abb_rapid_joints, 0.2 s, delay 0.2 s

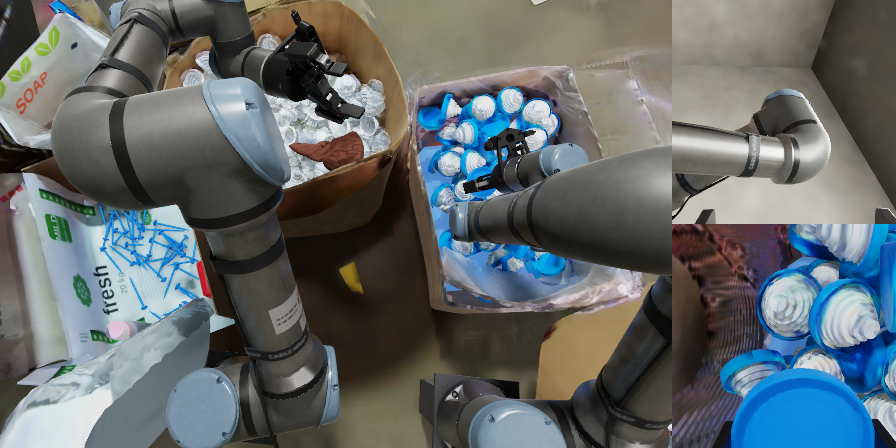R joints -85 -126 -128 0 100 -16, 537 -270 353, 27 20 -94, 39 -92 -8, 77. L joints -74 -130 -75 -183 47 110, 484 41 771, -43 -84 35, 16 31 94, 87. Camera 107 8 1310, 29 8 -95, 10 -99 -5
T_ROB_R: MoveAbsJ [-84.8,-126.0,-127.8,0.5,100.2,-15.8], vmax, fine, tool0;
T_ROB_R: g_MoveTo 77.0;
T_ROB_L: MoveAbsJ [-73.7,-130.4,-74.8,-182.9,47.0,109.6], vmax, fine, tool0;
T_ROB_L: g_MoveTo 87.4;

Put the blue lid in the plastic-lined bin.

T_ROB_R: MoveAbsJ [-90.5,-138.6,-124.4,-6.6,90.4,-15.1], vmax, fine, tool0;
T_ROB_R: g_MoveTo 60.4;
T_ROB_L: g_MoveTo 87.6;
